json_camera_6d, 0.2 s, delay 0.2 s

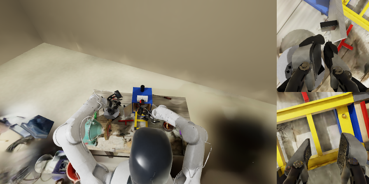R 44 232 1141, -58 29 76, 30 -79 53, 39. L -167 120 1069, 56 19 80, 55 65 -53, 0. Camera 1106, 2 -65 -76
{"right": {"position": [0.044, 0.232, 1.141], "rotation": [-0.753, -0.538, -0.378, 0.301, -0.793, 0.529], "gripper": 0.039}, "left": {"position": [-0.167, 0.120, 1.069], "rotation": [0.619, -0.741, -0.261, 0.547, 0.645, -0.533], "gripper": 0.000}}

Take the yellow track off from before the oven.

{"right": {"position": [0.046, 0.242, 1.145], "rotation": [-0.846, -0.419, -0.330, 0.161, -0.790, 0.592], "gripper": 0.040}, "left": {"position": [-0.167, 0.120, 1.069], "rotation": [0.619, -0.741, -0.261, 0.547, 0.645, -0.533], "gripper": 0.000}}
